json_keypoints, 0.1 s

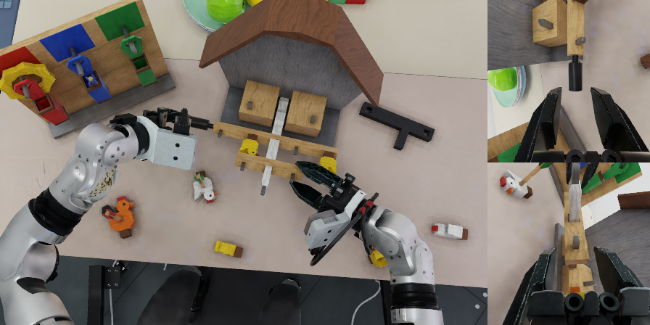R 301 -125 102, 53 82 -23, 53 -10 84, 39. L 370 67 98, 45 -50 -74, -81 13 -57, 31. Camera 141 -49 820, 24 2 -97, 7 -100 0
{"right": {"points": [237.9, -222.9, 130.6, 285.2, -121.8, 77.6, 316.7, -127.8, 127.3]}, "left": {"points": [316.2, 127.4, 186.8, 349.1, 70.7, 83.1, 390.2, 63.9, 112.3]}}

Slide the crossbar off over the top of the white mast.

{"right": {"points": [239.7, -219.6, 130.6, 288.5, -118.9, 79.3, 317.4, -124.3, 125.5]}, "left": {"points": [316.2, 127.2, 186.9, 348.7, 70.8, 82.8, 390.7, 63.9, 112.6]}}
